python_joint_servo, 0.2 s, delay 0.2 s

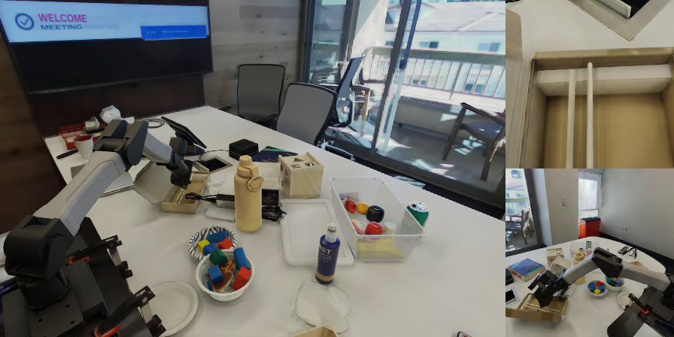R joints 38 166 125 -3 -5 0, 491 410 34, 49 51 -71, 67 -74 -7, 3. Camera 55 -509 633, 58 67 -46, 75 -66 -1
arm.servo_j([0.671, 2.905, 2.174, -0.059, -0.089, 0.002])
arm.gripper.move(0.003)

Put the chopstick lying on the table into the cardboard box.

arm.servo_j([0.672, 2.896, 2.167, -0.052, -0.098, 0.006])
arm.gripper.move(0.000)
